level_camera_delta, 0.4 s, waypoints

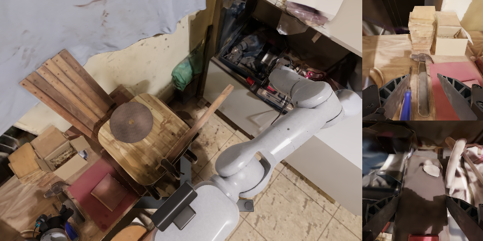R 506 970 574, 33 82 47, 83 -1 -56, 80. L -502 922 -69, -45 75 49, 73 0 68, 58. Camera 1038, 0 94 33, 100 0 0

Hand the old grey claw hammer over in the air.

R499500501500500500453 L500500500500500500499
